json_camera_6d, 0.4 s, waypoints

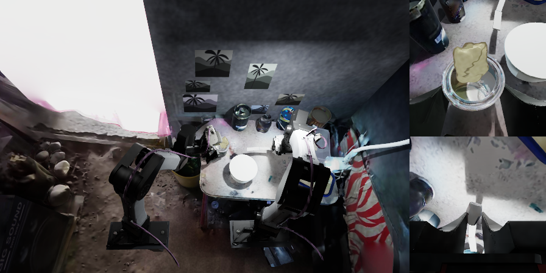R 303 53 1012, 13 25 96, 4 96 -26, 22. L 62 45 1009, 90 -10 42, 27 89 -37, 71. Camera 975, 2 -49 -87
{"right": {"position": [0.303, 0.053, 1.012], "rotation": [0.991, -0.076, -0.111, 0.045, 0.965, -0.259], "gripper": 0.022}, "left": {"position": [0.062, 0.045, 1.009], "rotation": [0.334, -0.450, -0.829, 0.275, 0.887, -0.371], "gripper": 0.071}}

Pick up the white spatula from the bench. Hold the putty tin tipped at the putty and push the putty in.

{"right": {"position": [0.315, 0.063, 1.039], "rotation": [0.971, 0.045, -0.234, -0.149, 0.881, -0.449], "gripper": 0.000}, "left": {"position": [0.063, 0.047, 1.032], "rotation": [0.185, -0.570, -0.801, 0.528, 0.745, -0.408], "gripper": 0.030}}
